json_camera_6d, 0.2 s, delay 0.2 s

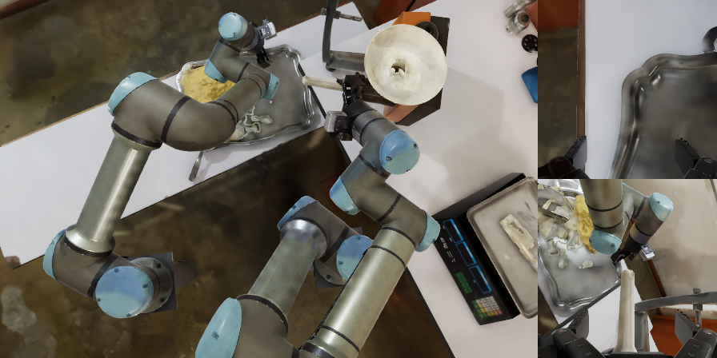R 169 -204 1027, -26 -53 81, 13 -85 -51, 87. L -15 -459 1449, 30 -9 95, 32 95 -2, 87. Camera 1407, 6 -17 -98
{"right": {"position": [0.169, -0.204, 1.027], "rotation": [-0.957, 0.031, -0.289, 0.127, -0.850, -0.512], "gripper": 0.087}, "left": {"position": [-0.015, -0.459, 1.449], "rotation": [0.897, -0.314, -0.313, 0.325, 0.946, -0.017], "gripper": 0.087}}

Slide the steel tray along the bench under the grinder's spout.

{"right": {"position": [0.169, -0.204, 1.027], "rotation": [-0.957, 0.032, -0.289, 0.126, -0.850, -0.511], "gripper": 0.088}, "left": {"position": [-0.014, -0.455, 1.478], "rotation": [0.899, -0.305, -0.314, 0.316, 0.949, -0.018], "gripper": 0.087}}
